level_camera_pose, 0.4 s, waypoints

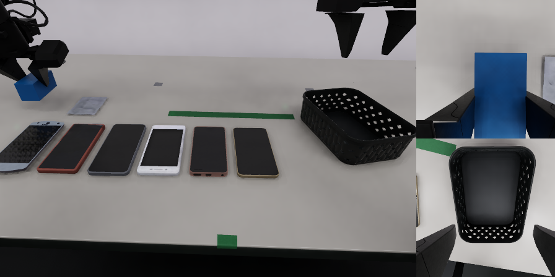R 278 133 449, 3 99 -14, 98 -1 20, 79. L -386 237 537, 0 95 30, 100 0 1, 40. Camera 302, 0 59 81, 100 -1 0
R570533362503599486598499520079 L404559384500595530600500501040

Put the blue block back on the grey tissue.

R570533362503599486598499520080 L420559385500595530600500499030
